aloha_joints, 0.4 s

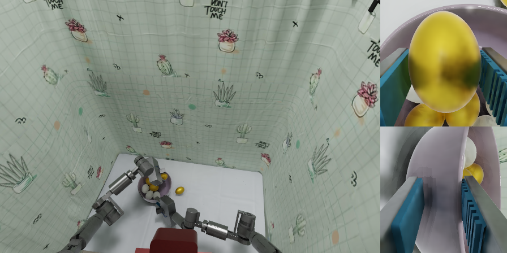R joints -47 106 11 -61 -5 36 -25, 428 171 61, 60 65 -46, 48 17 86, 25. L joints -143 -91 139 -66 -38 84 25, 558 161 110, 24 -25 -94, -93 -35 -14, 44. Camera -63 -39 1223, 69 3 -72, 6 -100 1
[-2.497, -1.580, 2.422, -1.160, -0.667, 1.463, 0.442, 0.59, -0.825, 1.855, 0.184, -1.064, -0.089, 0.621, -0.428, 0.34]

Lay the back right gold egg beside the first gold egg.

[-2.529, -1.578, 2.413, -1.193, -0.687, 1.515, 0.417, 0.53, -0.825, 1.855, 0.184, -1.064, -0.089, 0.621, -0.428, 0.27]
